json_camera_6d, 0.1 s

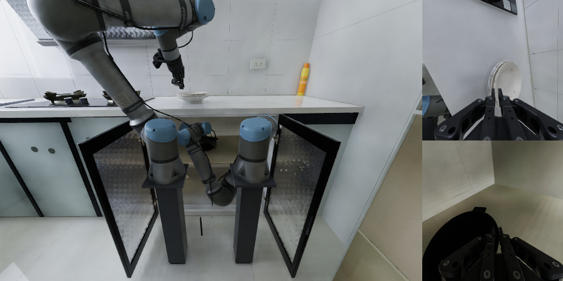R 11 19 1150, 58 28 76, 67 36 -64, 13. L -163 -301 844, 8 47 88, 23 -87 44, 11. Camera 146, -1 -93 -38
{"right": {"position": [0.011, 0.019, 1.150], "rotation": [0.458, -0.889, -0.019, 0.675, 0.361, -0.644], "gripper": 0.013}, "left": {"position": [-0.163, -0.301, 0.844], "rotation": [-0.971, -0.164, 0.174, 0.226, -0.867, 0.444], "gripper": 0.011}}

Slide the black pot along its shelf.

{"right": {"position": [0.021, 0.033, 1.116], "rotation": [0.459, -0.888, -0.018, 0.676, 0.363, -0.641], "gripper": 0.000}, "left": {"position": [-0.140, -0.313, 0.832], "rotation": [-0.976, 0.127, 0.177, -0.038, -0.898, 0.438], "gripper": 0.012}}
